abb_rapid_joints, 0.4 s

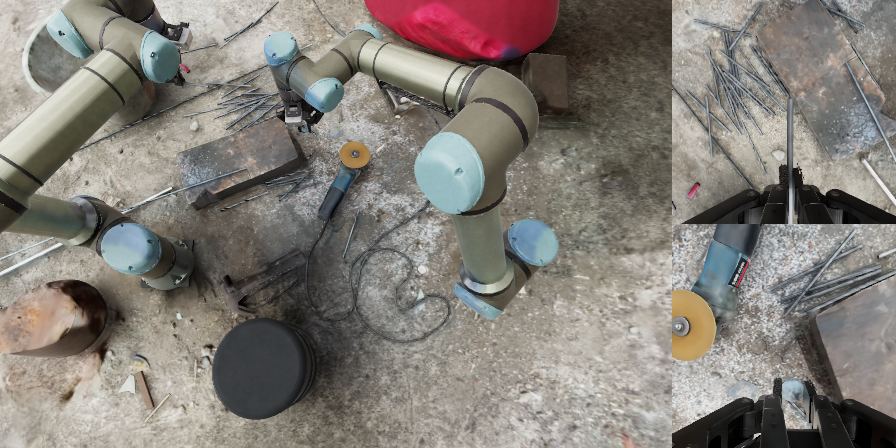R joints 134 -59 83 -110 -92 45, 383 74 98, -3 -7 -100, 0 100 -7, 23. L joints 60 -100 107 -96 -90 -110, 420 381 267, -2 1 -100, -99 16 2, 6. Camera -207 -18 1082, 28 0 -96, -1 -100 -1
T_ROB_R: MoveAbsJ [134.4,-58.8,82.7,-110.1,-92.1,45.5], vmax, fine, tool0;
T_ROB_R: g_MoveTo 22.9;
T_ROB_L: MoveAbsJ [59.6,-100.0,106.6,-96.0,-90.4,-110.4], vmax, fine, tool0;
T_ROB_L: g_MoveTo 6.0;

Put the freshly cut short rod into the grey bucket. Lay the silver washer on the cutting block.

T_ROB_R: MoveAbsJ [140.0,-51.0,67.9,-104.6,-90.1,50.9], vmax, fine, tool0;
T_ROB_R: g_MoveTo 10.9;
T_ROB_L: MoveAbsJ [76.1,-94.8,97.9,-92.7,-90.1,-94.3], vmax, fine, tool0;
T_ROB_L: g_MoveTo 0.0;
